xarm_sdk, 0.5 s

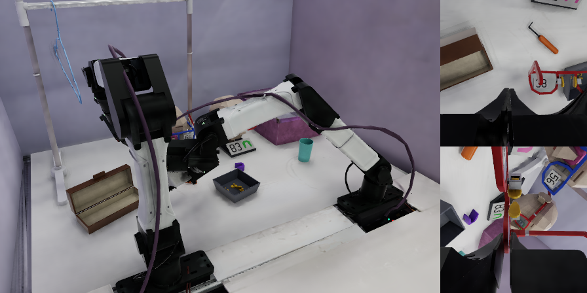R 273 95 119, 80 -15 -58, 60 31 74, 4. L 334 273 171, 38 -26 -89, 6 -95 31, 0. Camera -466 417 610, 78 -39 -49, -45 -89 1
right.set_servo_cartesian([273.1, 95.3, 119.0, 127.9, 19.5, 93.9])
right.set_gripper_position(40)
left.set_servo_cartesian([334.0, 272.8, 170.8, 161.0, -20.1, 10.1])
left.set_gripper_position(0)

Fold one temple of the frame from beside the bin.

right.set_servo_cartesian([281.4, 102.9, 135.9, 123.0, 19.9, 92.6])
right.set_gripper_position(0)
left.set_servo_cartesian([334.6, 272.8, 171.6, 160.9, -20.3, 10.1])
